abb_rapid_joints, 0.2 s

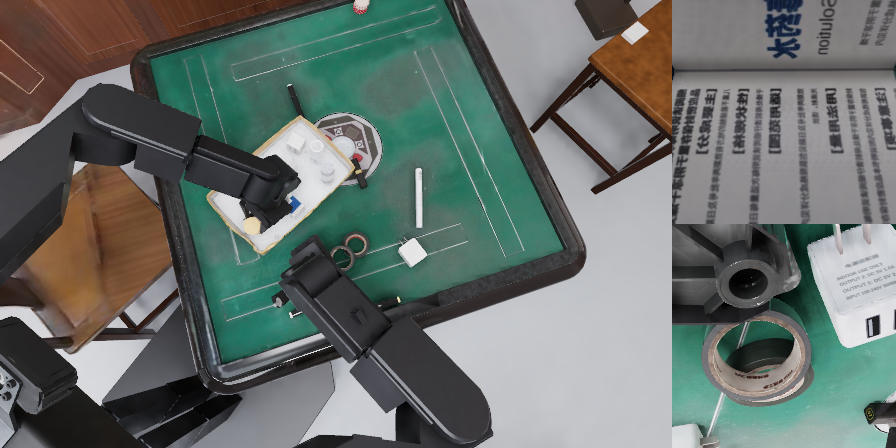R joints -64 31 91 -109 4 72 47, 391 -107 93, 46 4 -89, 28 94 19, 78. L joints 68 -13 -108 73 110 54 -78, 371 89 26, -53 10 -85, -9 -99 -6, 40. Camera 292 -211 926, 20 16 -97, 60 -80 -1
T_ROB_R: MoveAbsJ [-64.5,30.8,90.9,-108.5,4.2,71.8,46.9], vmax, fine, tool0;
T_ROB_R: g_MoveTo 78.0;
T_ROB_L: MoveAbsJ [68.5,-13.1,-108.2,73.1,110.5,53.9,-78.5], vmax, fine, tool0;
T_ROB_L: g_MoveTo 40.2;

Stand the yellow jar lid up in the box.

T_ROB_R: g_MoveTo 78.9;
T_ROB_L: MoveAbsJ [68.9,-12.7,-108.3,73.1,110.2,54.2,-78.3], vmax, fine, tool0;
T_ROB_L: g_MoveTo 35.2;
